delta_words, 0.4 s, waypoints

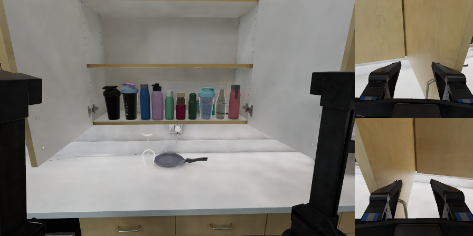R 543 92 602, -30 1 95, 95 2 30, 54. L -517 91 555, 26 0 97, 97 1 -26, 58. Camera 627, 0 25 97, 100 0 0

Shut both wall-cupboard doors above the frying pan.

R left 21 near 3 tipaway 0 close 1 L right 20 away 2 cw 1 close 1
